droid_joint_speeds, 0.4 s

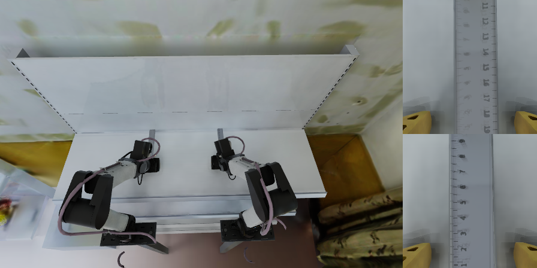R joints 17 87 34 -11 8 16, 298 -164 13, 45 0 -90, 0 -100 0, 60. L joints -12 86 32 -10 -5 -11, 298 188 13, 45 0 -89, 0 -100 0, 61. Camera -124 -39 934, 54 -3 -84, -3 -100 1

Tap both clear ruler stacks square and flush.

[0.00, -0.06, 0.02, -0.02, -0.01, -0.01, 0.36, 0.00, -0.07, 0.01, -0.01, -0.01, 0.00, 0.35]
